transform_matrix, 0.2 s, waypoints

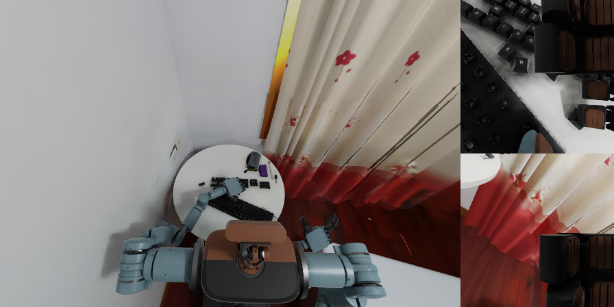R 276 -411 142, 78 1 -62, -4 100 -2, 145, tips -79 -43 124, -125 -204 92, -101 -217 86, -14 -82 62, 6 -92 53. L 486 32 31, 9 28 -96, 80 -59 -10, 45, tips -73 75 107, -77 127 113, -56 145 113, -12 82 61, 8 92 54. Camera -103 67 1176, 64 1 -77, 3 -100 1
right matrix: -0.621 -0.036 0.783 0.276 -0.041 0.999 0.013 -0.411 -0.783 -0.024 -0.622 0.142; gripper: 0.145; thumb: -0.079 -0.043 0.124; index: -0.125 -0.204 0.092; middle: -0.101 -0.217 0.086; ring: -0.014 -0.082 0.062; little: 0.006 -0.092 0.053
left matrix: 0.596 0.798 0.089 0.486 0.754 -0.595 0.279 0.032 0.275 -0.099 -0.956 0.031; gripper: 0.045; thumb: -0.073 0.075 0.107; index: -0.077 0.127 0.113; middle: -0.056 0.145 0.113; ring: -0.012 0.082 0.061; little: 0.008 0.092 0.054

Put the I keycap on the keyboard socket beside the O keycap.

right gripper: 0.144; index: -0.126 -0.204 0.092
left matrix: 0.540 0.832 0.127 0.493 0.790 -0.553 0.264 0.028 0.289 -0.042 -0.956 0.044; thumb: -0.073 0.076 0.107; index: -0.078 0.130 0.113; middle: -0.056 0.144 0.113
